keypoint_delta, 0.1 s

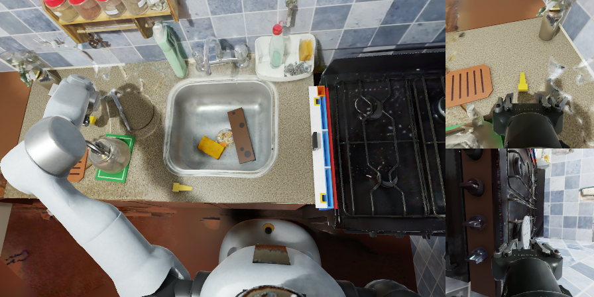R 646 929 10, 4 29 96, 1 -96 29, 30. L -662 892 404, -48 87 15, 29 0 96, 54. Camera 1363, -15 95 27, 99 16 0

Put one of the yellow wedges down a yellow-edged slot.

R500500500500496501500505498 L498502500499499495501499504
